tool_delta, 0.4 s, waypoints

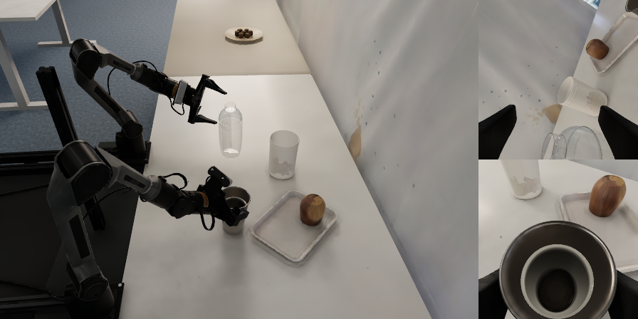R -8 756 722, 63 59 50, 62 0 -78, 82. L -66 619 1025, 90 16 -41, -33 87 -36, 94. Camera 851, 0 63 77, 100 -1 0

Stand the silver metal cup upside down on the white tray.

R548484471502492519459 L538523502499516538499
